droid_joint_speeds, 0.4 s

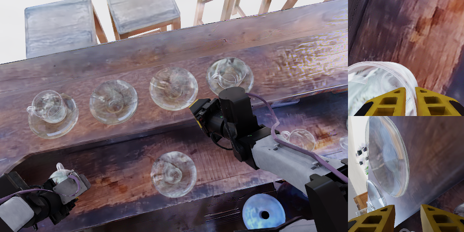R joints 20 91 35 13 -15 77, 346 -68 194, 58 49 -65, -51 -42 -76, 25. L joints 40 87 16 -12 24 96, 175 298 86, 35 -24 -91, -82 -55 -17, 8. Camera 50 17 940, 36 -3 -93, -8 -100 0

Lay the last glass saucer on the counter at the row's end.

[-0.43, 0.36, -0.36, -0.08, -0.92, -1.54, 0.68, -0.15, -0.86, 0.70, -1.36, -0.07, -0.49, 1.00]
